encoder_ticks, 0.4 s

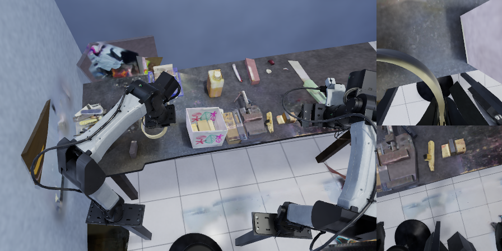R joints -13 77 99 -85 -7 -10, 275 -350 311, 48 3 -88, 0 -100 -3, 98. L joints -31 92 91 -74 -1 -39, 291 138 201, 22 -12 -97, 12 -98 15, 7. Camera -142 26 927, 51 3 -86, 7 -100 0
1904,2922,3178,1085,1966,1932,98,1695,3099,3081,1206,2038,1604,7

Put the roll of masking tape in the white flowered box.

1904,2922,3178,1085,1966,1932,98,1624,3200,3229,1183,2012,1519,0
